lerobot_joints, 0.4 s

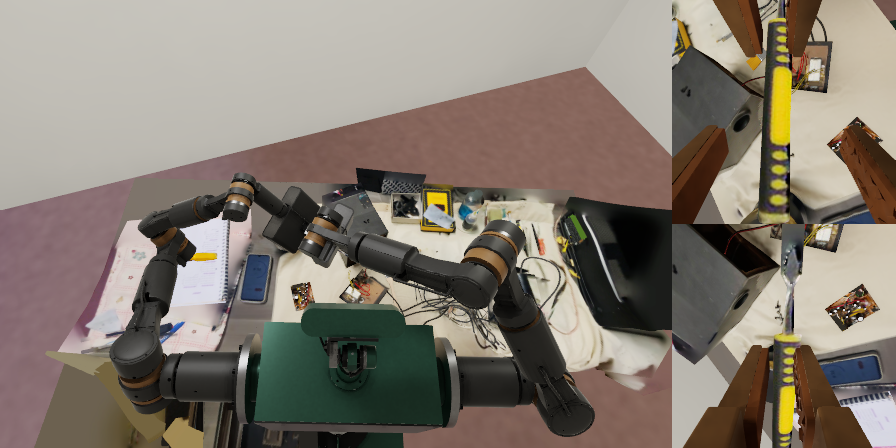R joints 51 122 135 67 154 -59 1, 345 32 299, 26 -3 -97, -86 44 -24, 10. L joints -154 -80 149 -116 -75 90 26, 366 78 296, -5 -55 -84, -86 45 -25, 47. Camera -130 32 1237, 50 -1 -87, 2 -100 2
{"right_j1.pos": 50.8, "right_j2.pos": 121.7, "right_j3.pos": 135.1, "right_j4.pos": 67.1, "right_j5.pos": 154.1, "right_j6.pos": -59.1, "right_j7.pos": 0.6, "right_grip.pos": 14, "left_j1.pos": -154.5, "left_j2.pos": -80.3, "left_j3.pos": 149.3, "left_j4.pos": -116.1, "left_j5.pos": -75.4, "left_j6.pos": 89.8, "left_j7.pos": 26.4, "left_grip.pos": 66}

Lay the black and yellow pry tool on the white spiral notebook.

{"right_j1.pos": 50.1, "right_j2.pos": 121.8, "right_j3.pos": 135.1, "right_j4.pos": 66.2, "right_j5.pos": 153.9, "right_j6.pos": -60.3, "right_j7.pos": 0.2, "right_grip.pos": 0, "left_j1.pos": -154.5, "left_j2.pos": -80.3, "left_j3.pos": 149.2, "left_j4.pos": -116.1, "left_j5.pos": -75.4, "left_j6.pos": 89.8, "left_j7.pos": 26.4, "left_grip.pos": 0}
